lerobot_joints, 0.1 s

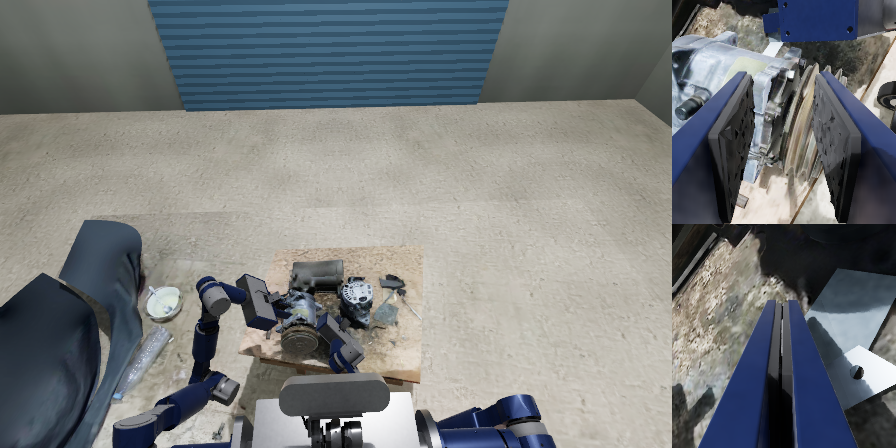R joints -90 120 64 -78 -61 49 91, 519 -29 20, 80 -5 -60, -48 -66 -58, 0. L joints -122 -99 114 -119 -34 119 18, 440 140 236, 20 -55 -81, -94 -34 0, 24. Camera -119 6 1230, 68 -3 -73, -5 -100 0
{"right_j1.pos": -90.4, "right_j2.pos": 119.9, "right_j3.pos": 63.6, "right_j4.pos": -78.2, "right_j5.pos": -61.1, "right_j6.pos": 49.1, "right_j7.pos": 91.4, "right_grip.pos": 0, "left_j1.pos": -122.5, "left_j2.pos": -98.7, "left_j3.pos": 113.6, "left_j4.pos": -118.9, "left_j5.pos": -34.5, "left_j6.pos": 119.3, "left_j7.pos": 18.3, "left_grip.pos": 28}

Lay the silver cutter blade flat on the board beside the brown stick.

{"right_j1.pos": -90.7, "right_j2.pos": 119.8, "right_j3.pos": 63.6, "right_j4.pos": -78.4, "right_j5.pos": -60.7, "right_j6.pos": 49.3, "right_j7.pos": 91.0, "right_grip.pos": 0, "left_j1.pos": -122.5, "left_j2.pos": -98.7, "left_j3.pos": 113.6, "left_j4.pos": -118.9, "left_j5.pos": -34.5, "left_j6.pos": 119.3, "left_j7.pos": 18.3, "left_grip.pos": 27}
